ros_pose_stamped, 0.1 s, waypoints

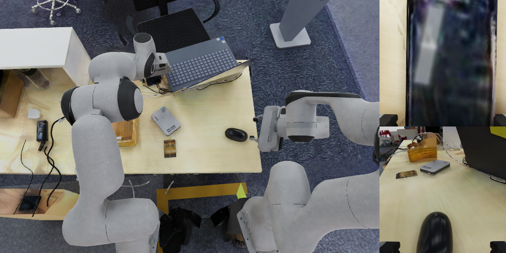R 342 -269 88, 28 78 -56, 94 -35 0, 76. L 684 175 15, -2 1 -100, 20 -98 -1, 77. Camera -45 35 1057, 40 -3 -92, -8 -100 0
right_pose: {position: {x: 0.3417, y: -0.2690, z: 0.0880}, orientation: {x: -0.726, y: -0.505, z: -0.382, w: 0.268}}
right_gripper: {position: 0.0765}
left_pose: {position: {x: 0.6845, y: 0.1749, z: 0.0153}, orientation: {x: -0.995, y: -0.099, z: 0.007, w: 0.007}}
left_gripper: {position: 0.0769}

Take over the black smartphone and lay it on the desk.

right_pose: {position: {x: 0.3422, y: -0.2692, z: 0.0883}, orientation: {x: -0.727, y: -0.506, z: -0.379, w: 0.268}}
right_gripper: {position: 0.0780}
left_pose: {position: {x: 0.6888, y: 0.1711, z: 0.0134}, orientation: {x: -0.995, y: -0.095, z: -0.001, w: -0.001}}
left_gripper: {position: 0.0780}
